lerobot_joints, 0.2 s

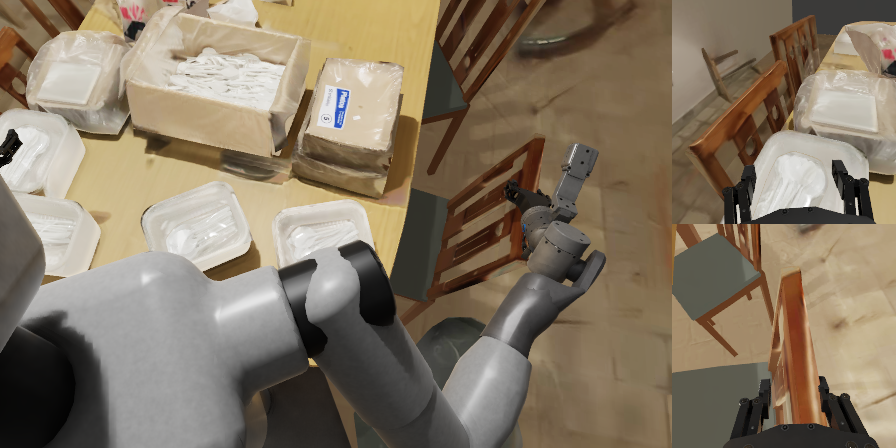R joints -44 15 68 -100 36 42 19, 134 -709 114, 60 -49 -63, -67 -74 -6, 42. L joints -1 8 0 -102 -7 28 -8, 570 222 154, 95 -15 -28, -15 -99 0, 72. Camera -73 -184 858, 34 -18 -92, -37 -93 5
{"right_j1.pos": -44.2, "right_j2.pos": 15.4, "right_j3.pos": 67.9, "right_j4.pos": -99.9, "right_j5.pos": 36.4, "right_j6.pos": 42.2, "right_j7.pos": 19.5, "right_grip.pos": 57, "left_j1.pos": -0.6, "left_j2.pos": 8.1, "left_j3.pos": 0.2, "left_j4.pos": -101.7, "left_j5.pos": -6.9, "left_j6.pos": 28.4, "left_j7.pos": -7.6, "left_grip.pos": 100}

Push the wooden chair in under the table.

{"right_j1.pos": -43.3, "right_j2.pos": 8.1, "right_j3.pos": 68.1, "right_j4.pos": -108.4, "right_j5.pos": 37.0, "right_j6.pos": 45.0, "right_j7.pos": 14.4, "right_grip.pos": 0, "left_j1.pos": -0.6, "left_j2.pos": 8.1, "left_j3.pos": 0.2, "left_j4.pos": -101.7, "left_j5.pos": -6.9, "left_j6.pos": 28.4, "left_j7.pos": -7.6, "left_grip.pos": 100}
